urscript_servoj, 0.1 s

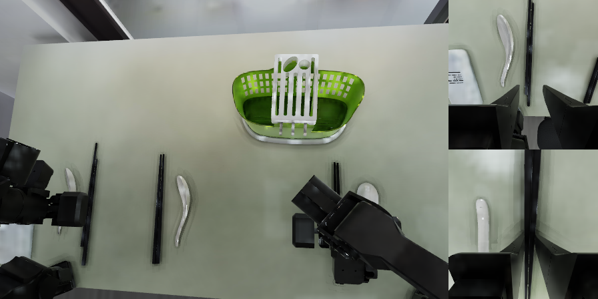R joints -11 83 41 -49 0 -130, 134 -222 17, -1 -1 -100, -1 100 -1, 11. L joints 49 64 49 -76 0 -18, 146 335 107, -1 0 -100, 2 -100 0, 32. Camera 128 -113 775, 22 17 -96, 5 -99 -16
servoj([-0.1941, 1.4552, 0.7202, -0.8495, 0.0015, -2.2678]) # right
rq_move(222) # right
servoj([0.8585, 1.1233, 0.8594, -1.3224, 0.0056, -0.3203]) # left
rq_move(161) # left

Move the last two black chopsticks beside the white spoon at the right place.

servoj([-0.1929, 1.4668, 0.7199, -0.8431, 0.0029, -2.2700]) # right
rq_move(240) # right
